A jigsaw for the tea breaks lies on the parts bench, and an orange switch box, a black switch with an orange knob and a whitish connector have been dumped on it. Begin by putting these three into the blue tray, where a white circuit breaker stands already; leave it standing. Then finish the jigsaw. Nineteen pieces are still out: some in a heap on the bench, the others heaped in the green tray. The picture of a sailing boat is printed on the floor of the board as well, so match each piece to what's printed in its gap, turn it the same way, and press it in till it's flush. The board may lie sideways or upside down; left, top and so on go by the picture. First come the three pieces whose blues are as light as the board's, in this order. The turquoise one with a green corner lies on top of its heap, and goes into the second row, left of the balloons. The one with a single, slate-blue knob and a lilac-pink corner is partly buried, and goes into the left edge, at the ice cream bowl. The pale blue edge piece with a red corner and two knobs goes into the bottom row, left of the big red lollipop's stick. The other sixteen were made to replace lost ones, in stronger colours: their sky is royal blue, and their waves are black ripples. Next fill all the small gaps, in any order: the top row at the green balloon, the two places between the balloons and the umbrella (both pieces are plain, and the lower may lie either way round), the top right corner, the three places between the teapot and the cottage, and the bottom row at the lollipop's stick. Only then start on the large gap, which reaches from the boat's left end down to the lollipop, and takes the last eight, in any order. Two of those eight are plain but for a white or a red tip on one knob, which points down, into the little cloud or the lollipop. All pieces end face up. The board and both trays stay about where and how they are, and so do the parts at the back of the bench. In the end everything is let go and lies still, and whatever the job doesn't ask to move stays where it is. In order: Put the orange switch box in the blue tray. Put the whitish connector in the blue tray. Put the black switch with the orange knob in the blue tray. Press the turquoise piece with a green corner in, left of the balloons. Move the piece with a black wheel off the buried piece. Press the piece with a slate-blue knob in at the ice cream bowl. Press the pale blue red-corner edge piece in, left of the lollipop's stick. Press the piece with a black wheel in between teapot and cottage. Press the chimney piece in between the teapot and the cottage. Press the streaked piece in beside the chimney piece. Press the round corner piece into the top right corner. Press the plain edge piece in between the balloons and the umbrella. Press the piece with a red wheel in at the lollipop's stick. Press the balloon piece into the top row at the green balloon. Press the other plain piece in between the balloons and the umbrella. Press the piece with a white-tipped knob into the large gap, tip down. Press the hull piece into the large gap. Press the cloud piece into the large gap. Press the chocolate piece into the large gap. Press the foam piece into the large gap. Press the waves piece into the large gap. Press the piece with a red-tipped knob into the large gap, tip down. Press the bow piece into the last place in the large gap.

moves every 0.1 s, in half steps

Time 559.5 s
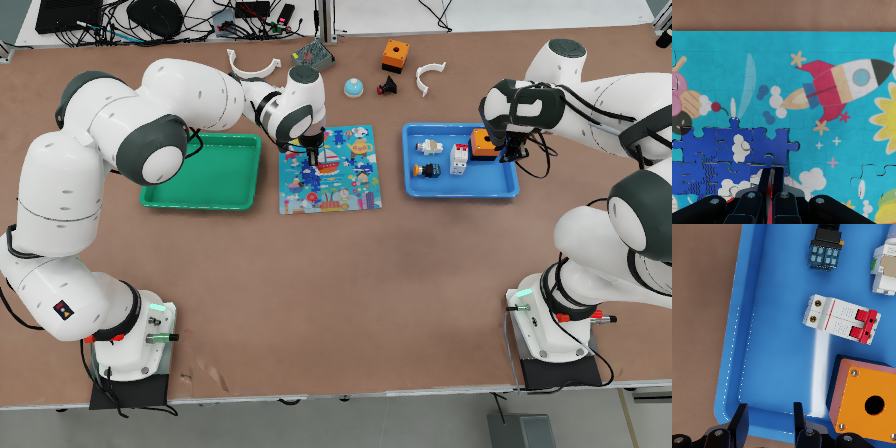C565 R601734407500600500482500598036e599602307 L472767424500600499492501600006e406631353

L496504510
L496504510
L496504510
L496504510
L496504508
L496504510
L496504510
L496504510
L496504510
L496504508
L496504510
L496504510
L498496504
L500490500
L500486500
L500482502
L498476502
L498470504
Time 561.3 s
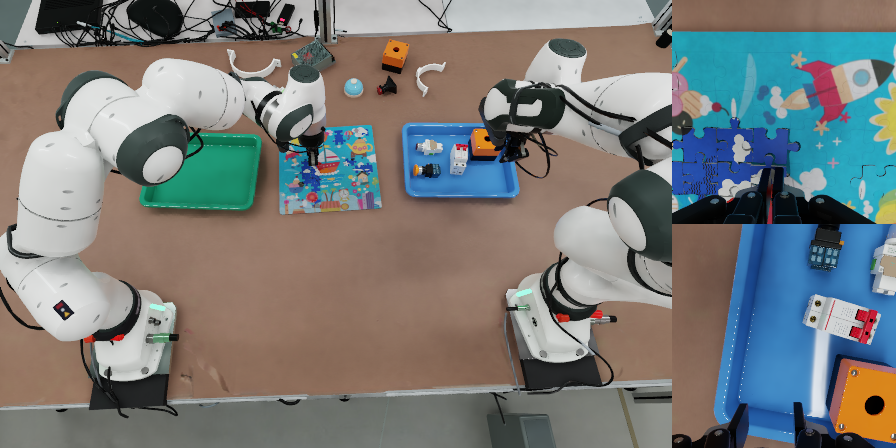C565 R601734407500600500482500598036e599602307 L472767424500600499492501600006e406632353

L498464506
L498458510
L498454510
L499452512
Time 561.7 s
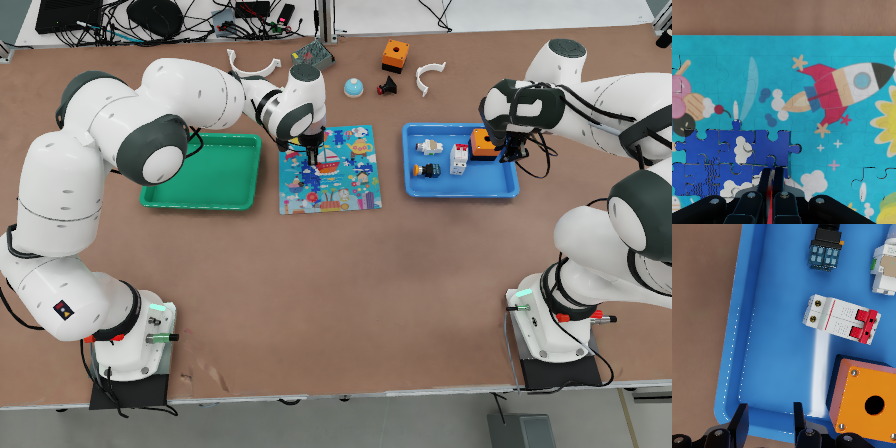C565 R601734407500600500482500598036e599602307 L471767424499600498492502600006e406632353

L499452512504502498529
L500454510504502498529
L500456508504502498528
L500456508504502498514
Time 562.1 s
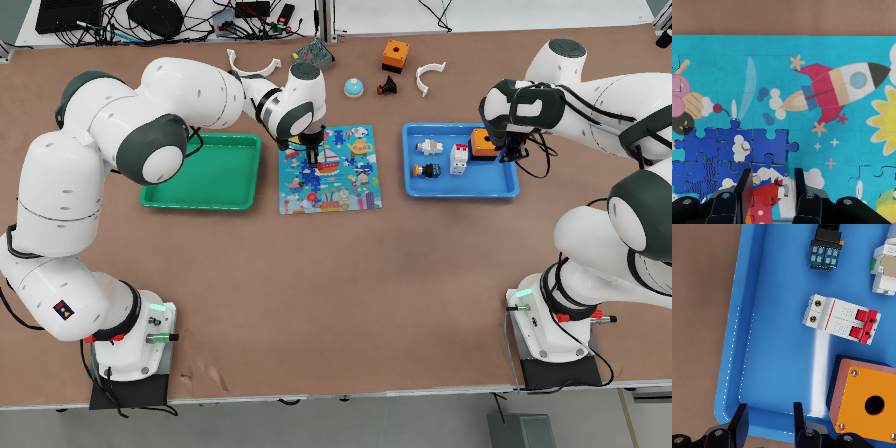C565 R601734407500600500482500598036e599602307 L471766424499600498492502600034e406632353

L500458508
L498462506
L494472502
L492488498
